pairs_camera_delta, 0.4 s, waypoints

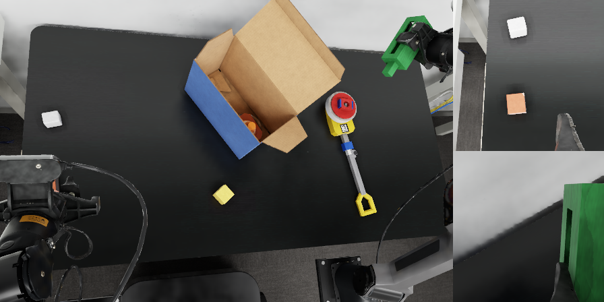R 417 -246 774, -31 -40 87, 73 48 48, 43. L -271 54 533, -24 -35 90, 97 0 26, 38. Camera 850, 25 -24 -94

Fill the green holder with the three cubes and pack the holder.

R: position x=-74 y=-23 z=-100 rotation rx=+8.0 ry=-12.8 rz=+4.7 grip=-11 | L: position x=+0 y=+0 z=+0 rotation rx=-0.1 ry=+0.0 rz=+0.0 grip=+1
